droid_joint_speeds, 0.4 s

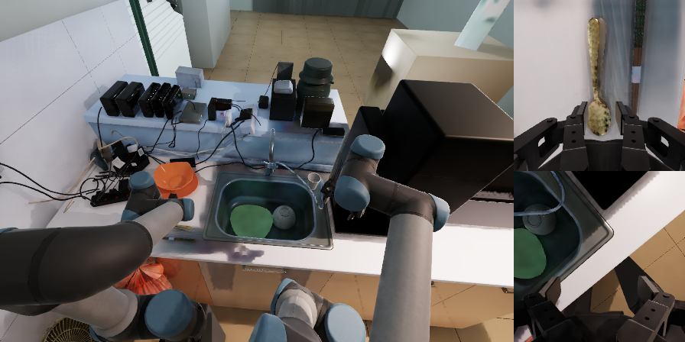R joints -204 -117 115 -89 -91 17, 329 -253 305, 0 -2 -100, -66 -75 1, 85. L joints -173 -90 135 -135 -90 97, 357 430 62, 0 0 -100, -100 0 0, 32. Camera -122 6 973, 67 3 -74, 8 -100 2

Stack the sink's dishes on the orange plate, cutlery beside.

[0.00, 0.00, 0.00, 0.00, 0.00, 0.00, 0.00, 0.03, 0.00, -0.02, 0.03, 0.00, 0.03, 0.62]
